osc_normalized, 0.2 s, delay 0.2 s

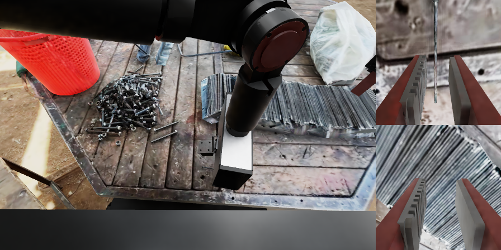R 393 -382 140, 1 1 -100, -57 82 0, 20. L 255 -78 34, 1 -1 -100, 98 -18 1, 15. Base. Head 0 57. Camera 109 0 417, 55 0 -84, 0 -100 1

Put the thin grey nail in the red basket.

[0.000, 0.000, 0.000, 0.000, 0.000, 0.000, 0.49, -0.009, 0.015, -0.013, 0.010, 0.002, -0.003, 0.57, 0.000, 0.000, 0.000, 0.000, 0.000]
